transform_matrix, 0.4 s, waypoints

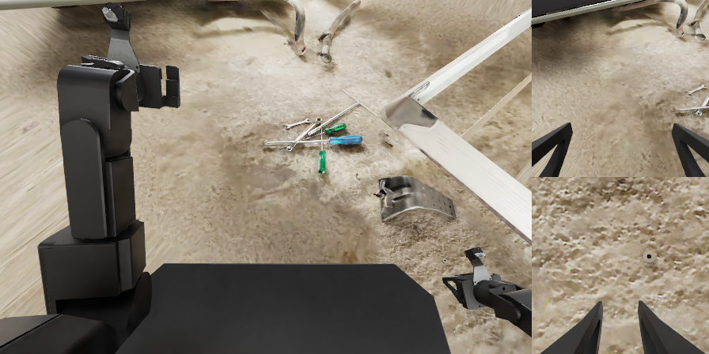R 290 -489 44, 38 7 -92, 18 -98 0, 34. L 605 255 450, 83 6 -55, -1 -99 -13, 99. Base. Camera 220 27 756, 49 0 -87, 0 -100 0
right matrix: 0.906 0.178 0.385 0.290 0.162 -0.984 0.072 -0.489 0.391 -0.003 -0.920 0.044; gripper: 0.034
left matrix: 0.551 -0.014 0.834 0.605 -0.118 -0.991 0.061 0.255 0.826 -0.132 -0.548 0.450; gripper: 0.099
base: 0.000 0.000 0.000

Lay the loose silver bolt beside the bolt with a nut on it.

left matrix: 0.552 -0.018 0.833 0.606 -0.123 -0.991 0.060 0.254 0.825 -0.136 -0.549 0.449
base: 0.019 -0.004 0.037
